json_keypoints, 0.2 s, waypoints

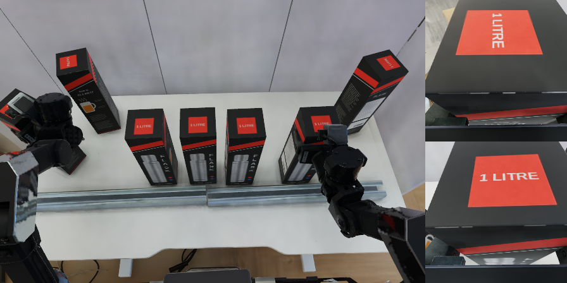R 393 -275 254, 96 0 -26, 0 -100 1, 87. L 467 481 253, 48 83 -27, 86 -50 0, 84. Camera 21 -11 891, 49 0 -87, -3 -100 -1
{"right": {"points": [276.9, -275.2, 285.8, 392.5, -221.5, 253.8, 392.8, -328.5, 254.4]}, "left": {"points": [408.9, 380.8, 285.8, 511.9, 454.2, 252.8, 422.1, 506.8, 253.3]}}

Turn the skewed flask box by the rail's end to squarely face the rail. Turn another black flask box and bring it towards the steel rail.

{"right": {"points": [277.2, -274.3, 283.0, 392.0, -223.2, 249.7, 393.2, -323.1, 250.3]}, "left": {"points": [408.5, 380.8, 283.4, 507.5, 457.3, 250.4, 423.1, 505.4, 251.6]}}
